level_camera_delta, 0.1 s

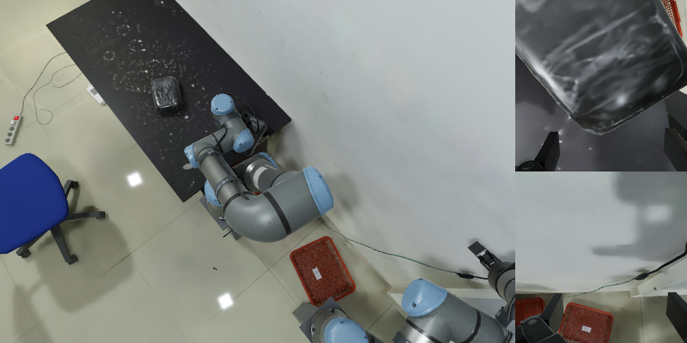R 589 828 53, 36 87 33, 64 3 -77, 88. L -119 1204 561, -1 100 0, 46 1 -89, 87. Camera 1969, 0 94 34, 100 0 0

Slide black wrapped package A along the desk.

L504532501500500500500
